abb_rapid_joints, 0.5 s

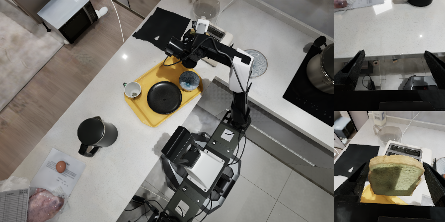R joints 12 94 -119 75 -71 73, 374 -435 299, 27 -88 -38, -96 -29 -1, 84. L joints 3 1 -2 1 -2 3, 143 332 112, 91 0 -42, -2 -100 -3, 101. Camera 207 29 911, 13 -18 -98, -80 -59 0
T_ROB_R: MoveAbsJ [12.0,93.8,-119.2,75.5,-71.2,72.7], vmax, fine, tool0;
T_ROB_R: g_MoveTo 83.9;
T_ROB_L: MoveAbsJ [2.5,0.6,-2.0,1.4,-1.9,2.7], vmax, fine, tool0;
T_ROB_L: g_MoveTo 101.0;

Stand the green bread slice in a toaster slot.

T_ROB_R: MoveAbsJ [-2.4,92.4,-111.0,55.4,-72.8,60.4], vmax, fine, tool0;
T_ROB_R: g_MoveTo 43.5;
